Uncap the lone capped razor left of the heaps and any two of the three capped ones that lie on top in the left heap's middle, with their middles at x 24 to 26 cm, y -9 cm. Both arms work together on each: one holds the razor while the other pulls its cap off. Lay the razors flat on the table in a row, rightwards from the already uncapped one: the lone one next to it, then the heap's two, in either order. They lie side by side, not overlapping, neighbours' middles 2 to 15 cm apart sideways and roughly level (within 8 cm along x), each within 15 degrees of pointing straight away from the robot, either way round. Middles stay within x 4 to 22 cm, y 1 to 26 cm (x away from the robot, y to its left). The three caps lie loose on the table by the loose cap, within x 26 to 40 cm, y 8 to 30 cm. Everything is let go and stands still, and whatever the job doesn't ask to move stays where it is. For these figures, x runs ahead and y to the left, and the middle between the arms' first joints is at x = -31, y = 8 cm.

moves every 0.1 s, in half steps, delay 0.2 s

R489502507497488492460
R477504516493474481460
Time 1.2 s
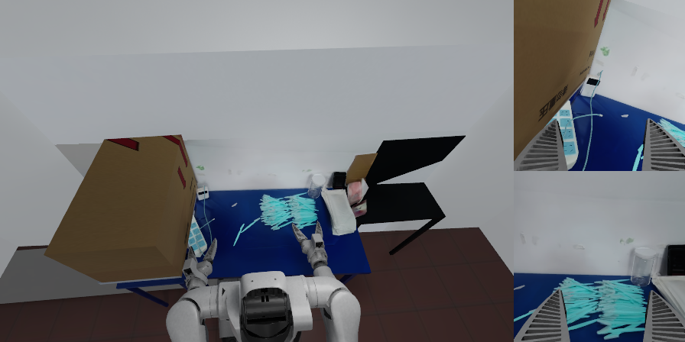C552 R561776380491534594600502508119e554738216 L434777354493536593594470519119e463712199

R464502527492468477460
R455500533492468477460
R453498537494468477460
R453496539494468475473
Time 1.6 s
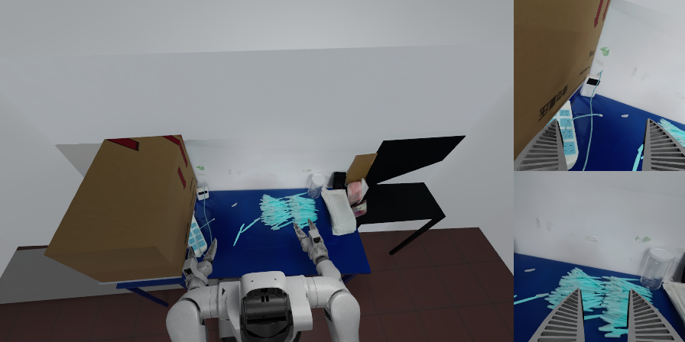C552 R556778382481541589597492525054e565748223 L434777354493536593594470519119e463712199

R455496539494468475488
R457494539494468475500
R459496539494468475500
R461498539494470475500
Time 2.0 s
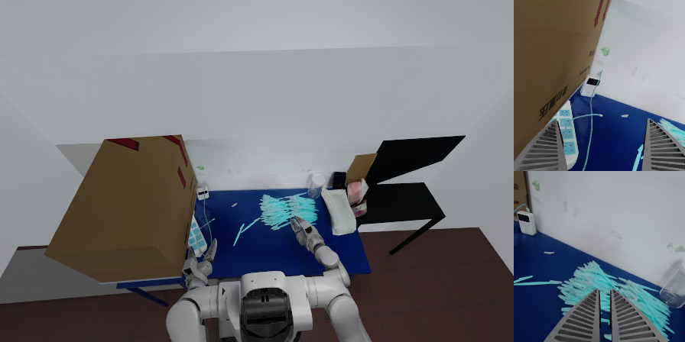C552 R546779388468551580586480547014e583763245 L434777354493536593594470519119e463712199

R457500535494468475500
R461500535494468475500e579476652
R463500535494470475500
R465498535496470476500
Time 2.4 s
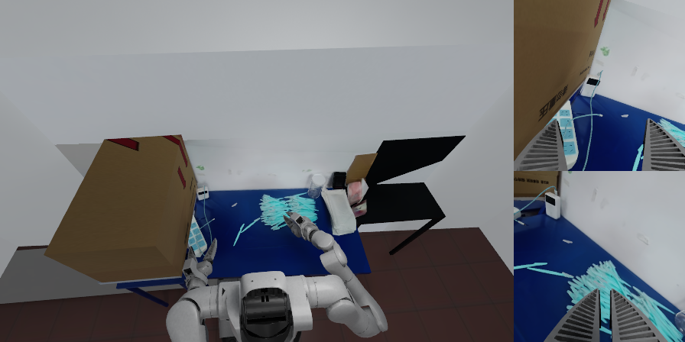C552 R536780394460561568569471566014e600766276 L434777354493536593594470519119e463712199

R465496535496470474500
R465494533496472474500e555400651
R473488540498474474500e537396643
R476480548500474474500
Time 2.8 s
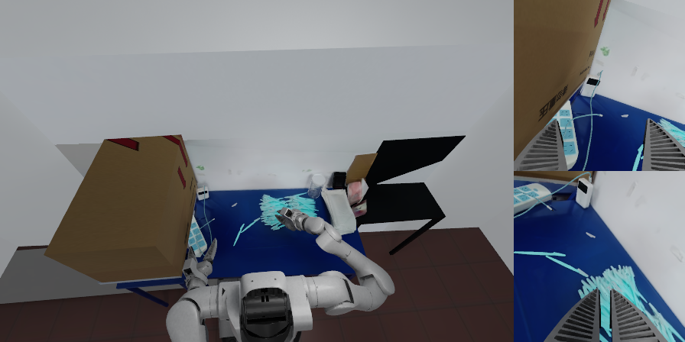C552 R525784396455572553547468583014e611755303 L434777354493536593594470519119e463712199

R467476544500472476500
R462468545502472478500
R457466541502470480500
R449466534502470480500
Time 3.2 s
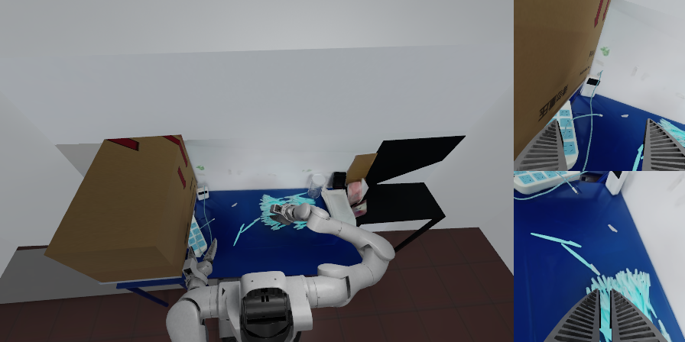C552 R518788398459583538522468592014e613739327 L434777354493536593594470519119e463712199

R448470530500470480500
R444474524498468480500e449420584
R444480520497468482500
R444482522499468482500
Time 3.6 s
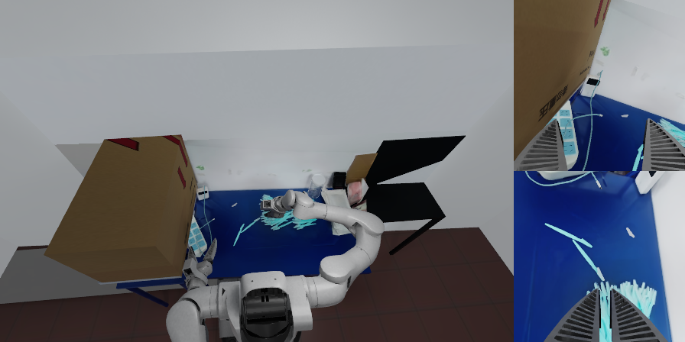C552 R510788400466591525497472596014e606726345 L434777354493536593594470519119e463712199

R447496512496468480500
R449504508496468478500
R453510506496468480500
R456518503494468479500e423446538
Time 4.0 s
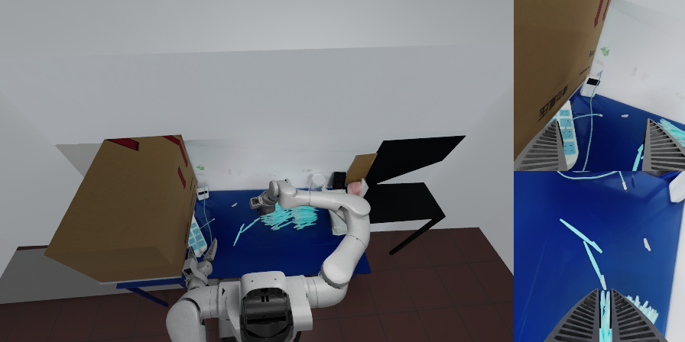C552 R501789401476596514472479594014e594714358 L434777354493536593594470519119e463712199

R464526503494468477500e421446534
R467522508496466478500
R474530502494466479500
R480538498492468479500
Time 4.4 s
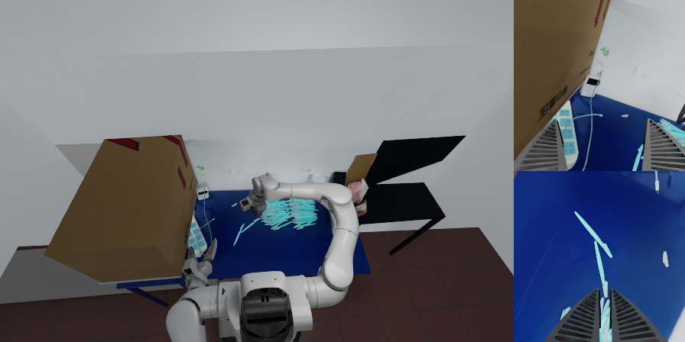C552 R494794401489599505450490586014e579705365 L434777354493536593594470519119e463712199

R484540497495480488500e443482508
R486542495498492496500e468482504
R490534503
R492536499
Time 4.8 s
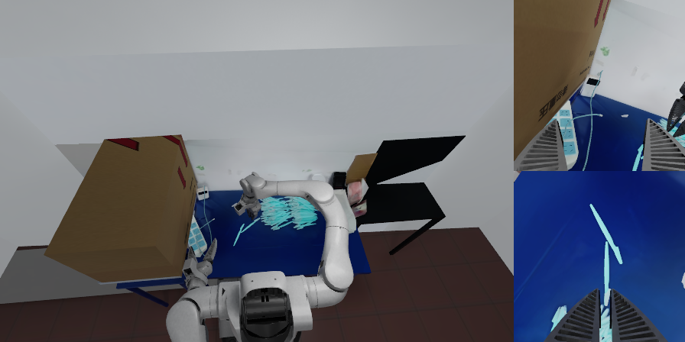C552 R491803400500600499436501576014e567704367 L434777354493536593594470519119e463712199

R496544494
R498544496e488504499
R500528496e490492501
R496514502
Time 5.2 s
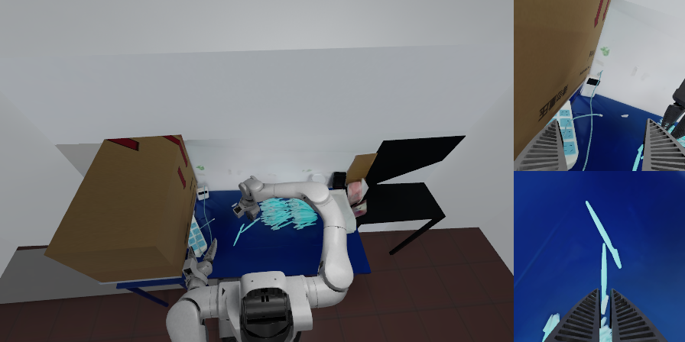C552 R490810400500600499435500576014e564705367 L434777354493536593594470519119e463712199

R496518502
R498524498
R500520496
R500516498e494494502
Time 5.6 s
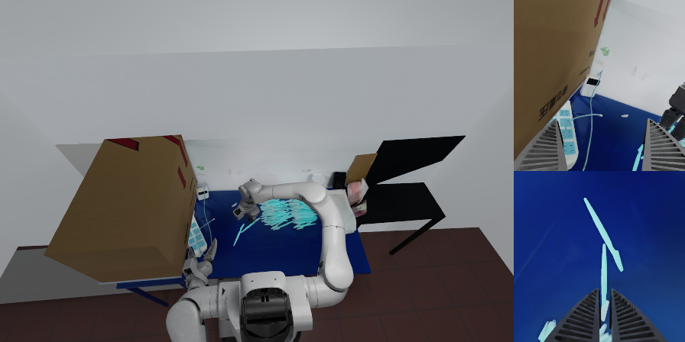C552 R489814400500600500435500576014e563705367 L434777354493536593594470519119e463712199

R500514500e492492501
R498508504
R498510500
R500514498
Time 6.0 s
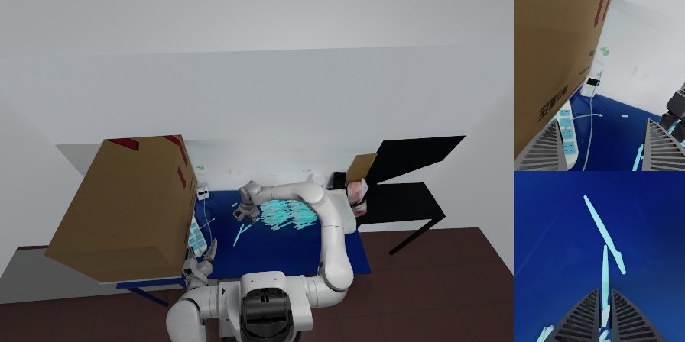C552 R489817400500600499435500576014e562705367 L434777354493536593594470519119e463712199

R500512498
R502508498
R500504498
R502504498
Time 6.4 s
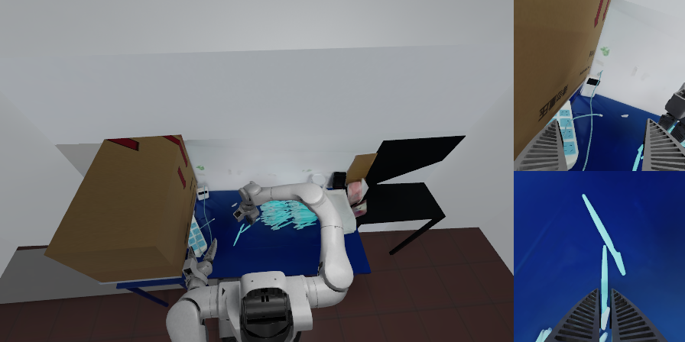C552 R489818400500600500435500576014e562706367 L434777354493536593594470519119e463712199

R502504498
R502504498
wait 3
R500512500
R500520502
R500520502
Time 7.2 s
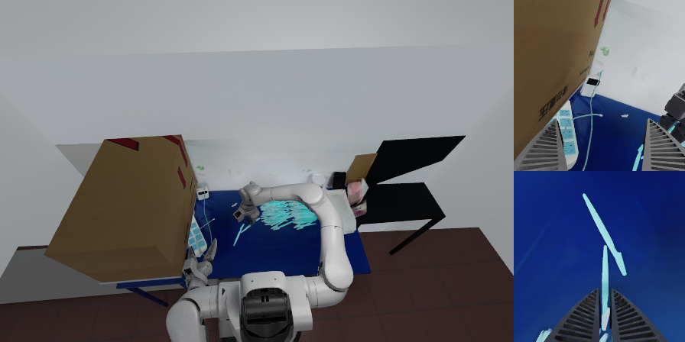C552 R489819399500600499435500576014e562706367 L434777354493536593594470519119e463712199

R500516502
R500514502
R500512502
R500512502
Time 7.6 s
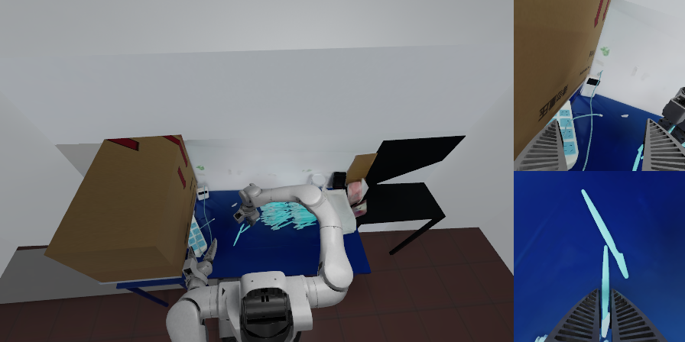C552 R489823399500600499435500576014e561708367 L434777354493536593594470519119e463712199

R500508502
R500506502
R500504504
R500504504
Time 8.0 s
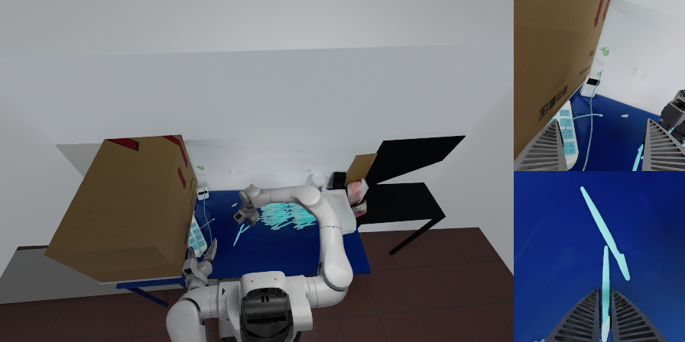C552 R489825399500600499435500576014e561710367 L434777354493536593594470519119e463712199

R500504502
R500504502e496492502
Re496492502
hold
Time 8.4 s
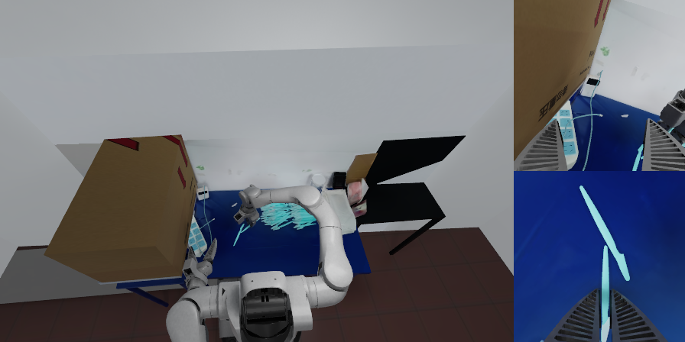C552 R489825399500600499435501576014e560710367 L434777354493536593594470519119e463712199

hold
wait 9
R502502502502500500495
R502502502502500500495
R500502502502500500495
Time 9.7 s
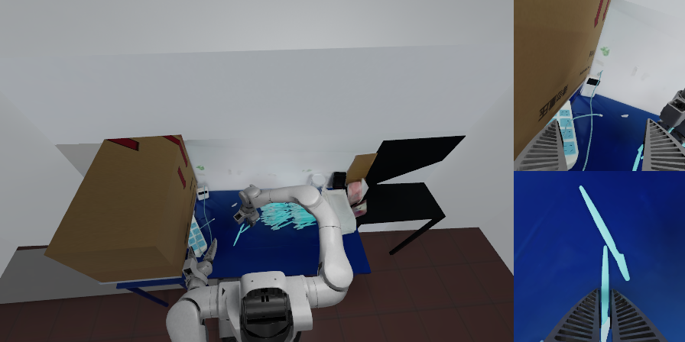C552 R489825399500600499435501576014e560709367 L434777354493536593594470519119e463712199

R501500508502502500495
R504498506500502500495
R502500506500502500495
R502500504500500500508
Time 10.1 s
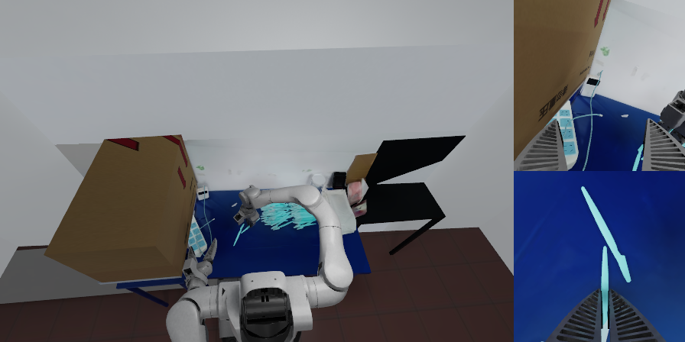C552 R489825399500600500434500575008e560709367 L434777354493536593594470519119e463712199

hold
R502488502 L510504507500504502495
R502478500 L521510516500508504495
R503472508500484500500 L536520525498510506495e432536499
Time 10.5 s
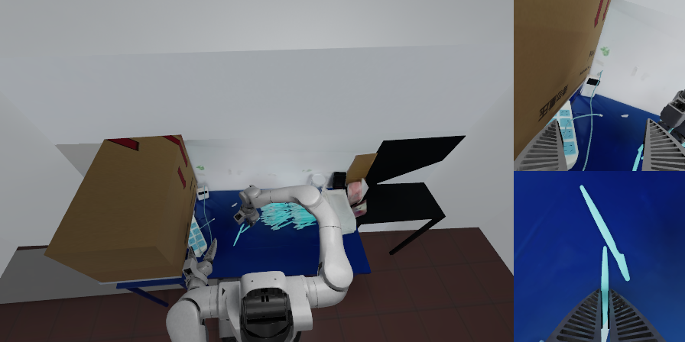C552 R489825399500600500434500576008e560708367 L434777355493536593594471519118e462713199

R503472514500468500500 L546524532498510506495e418548502
R508472525502460500500 L555524536498514504495
R510468527502460500500 L551524536498514504495
R512468527500462500500 L545522536500512506495
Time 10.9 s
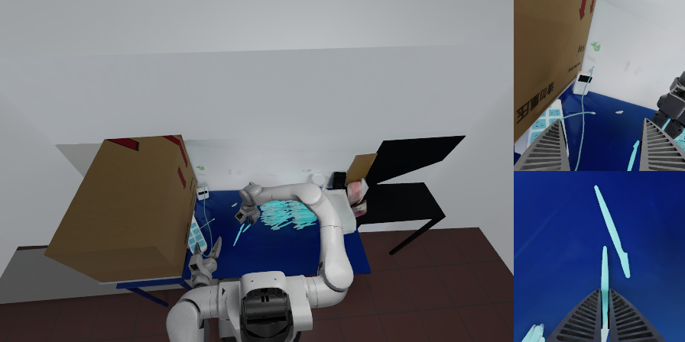C552 R490821401500600500424501565008e562705367 L441780360497537593596474513110e453720199

R510468527500462500500 L544522533500510506495e460558525
R510470527500460500500 L544522533498510506495e462556527
R510472525500460500500 L546520534498512506495
R512474523500460500500e494476502 L542518533500512506495
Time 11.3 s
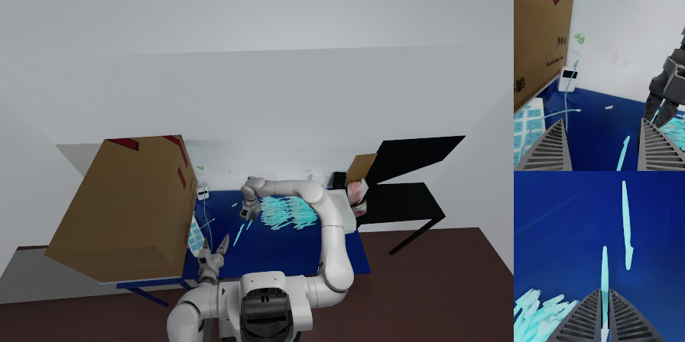C552 R492815405500600500409500541008e563702367 L450785366503538592597477506103e446731203

R510474521500460500500e490476501 L538520531500510506495
R502468522502458502500 L538520529498510506495
R504474520502458500500 L536520529498510506495
R505478516500460500500 L534518529500512506495
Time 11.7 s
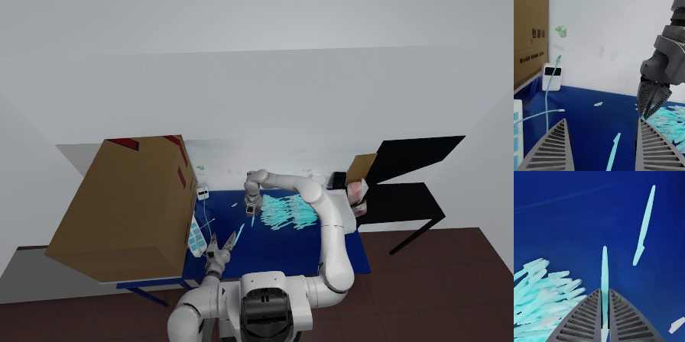C552 R495811409500600500401501513008e562699368 L458789372509539592598480499095e442741209

R501480514500460502500 L534518529500512506495
R496488506500446502500 L536516527500512506495
R494494500500434500500 L536516527498510506495
R491498491498430500500 L534516525498510506495
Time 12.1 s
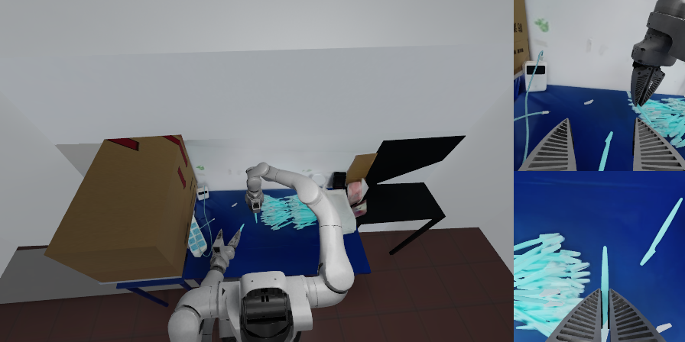C552 R497807413501600501402501483008e558700367 L465792377514540590598484492088e438750216

R491498489496430500500 L528516524500510506495
R493500487496430500500 L526516524500512506495
R495500486496428500500 L530514522498512506495
R497498488496420500500 L528512522497510508495
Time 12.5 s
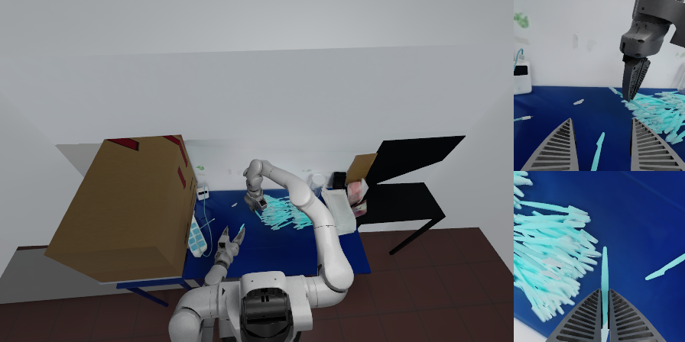C552 R496807414501600502420502440008e549703366 L472795382519542589598487485081e436757223

R495496486496410500500e510440505 L527512520500510506495
R495490490496400500500e520422506 L523512520500512506495
R496486494498394498500e524418504 L523514518498512506495
R497484486496392498500e526426502 L521512518498512506495
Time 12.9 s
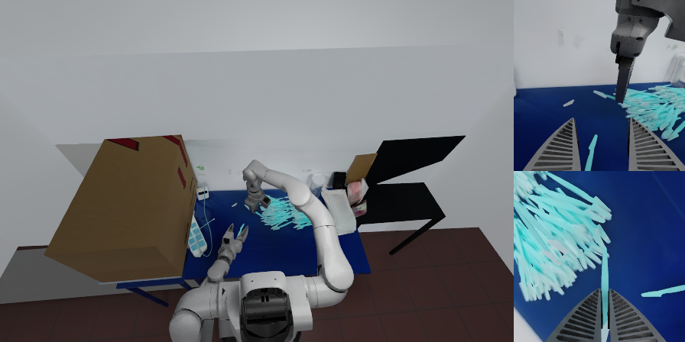C552 R496808414500600502448501415008e548700366 L477798386524544587597491478073e433762231

R497486482496400498500e526438500 L521510516500510506495
R493488489498418500500 L519510513500510506495
R490492499500432502500 L517510511498510506495
R492494497498458502500 L509506509498508506495
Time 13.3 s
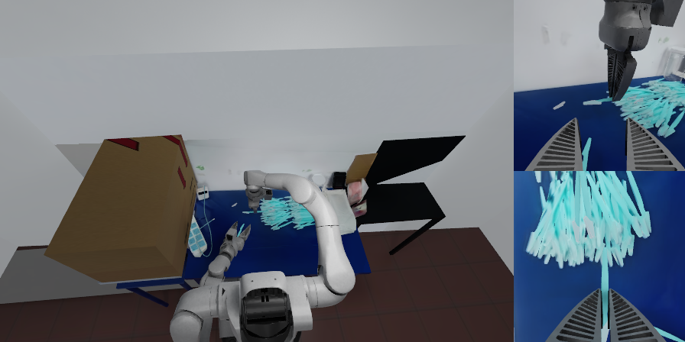C552 R497807413501600501511501401008e553689367 L481800389529546584595494471066e430766238

R494496498498462502500 L508506507500506504495
R496496502500456500500 L510506507500508504495
R494496498500456502500e502478496 L510506507500508504495
R496496498500448502500e502476496 L508504507500508504495
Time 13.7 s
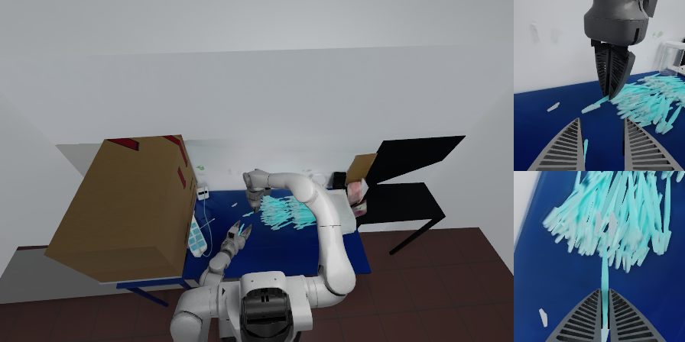C552 R496807413501600501544500410008e555686367 L484801390532547582594496466058e427767242

R492494499500438502500 L508506505498508506495
R492494495500456500500 L504506504498506504495
R494496498500454500500 L504502504500508504495
R498496502500438500500 L504504504500510504495
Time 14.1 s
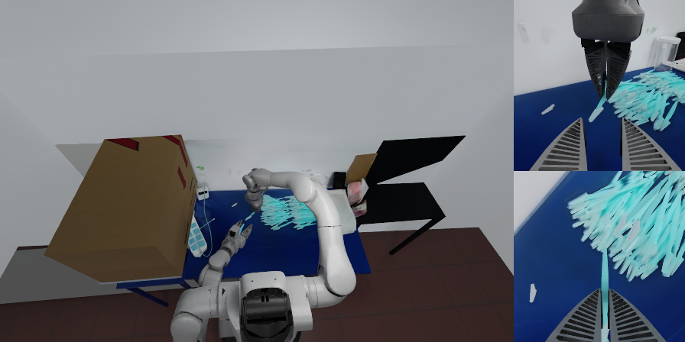C552 R496807412500600501573500432008e556683366 L485802391535549580592498461051e425768246

R496498498498458502500e492494497 L502504502498506504495
R498500496498488502500e490490497 L502502500498502502495
R492494501 L504498500500502500495
R494496502 L502498500500502500495
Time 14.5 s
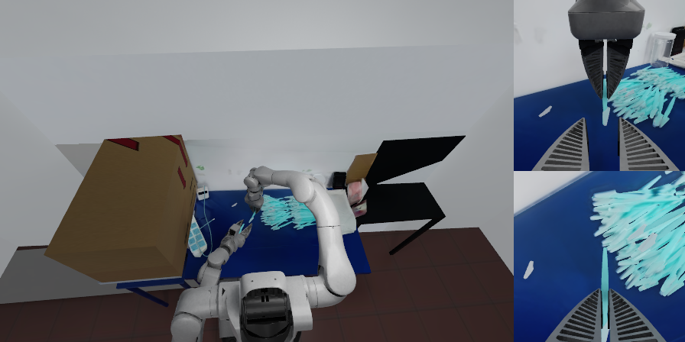C552 R496807412500600500590500456008e556683366 L485802392537550578591500457043e422769249

R496498500 L502498500500500500495
R496498500 L500500500500500500495
L500500500500500500495
L500500500500500500495
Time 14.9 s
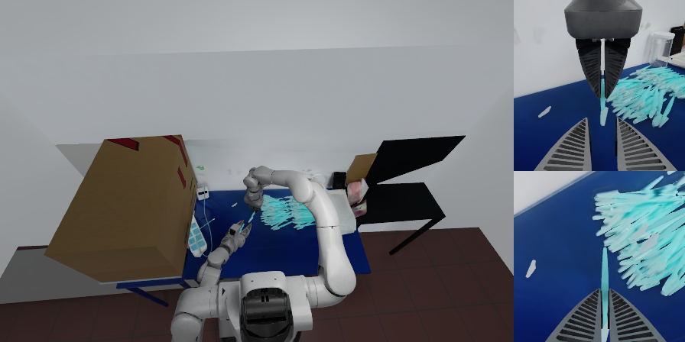C552 R496807412500600501590500457008e556682366 L486802392537550578590500457036e422769250

L500500500500500500495
L500500500500500500495
L500500500500500500495
hold
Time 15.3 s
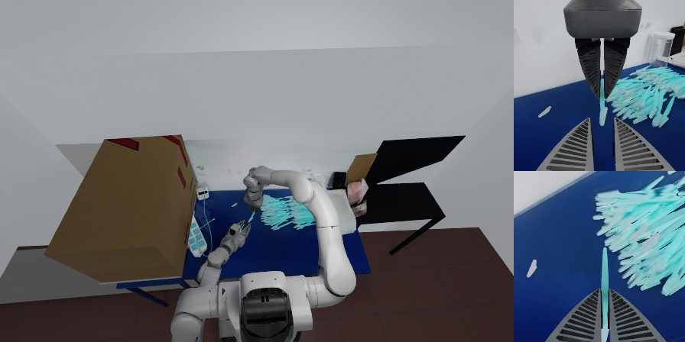C552 R495807412500600501590500457008e556682366 L486802392537550578590500457029e422769250

hold
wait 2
L512514521500504500500
L523528542500508500500
L523526540500510498500
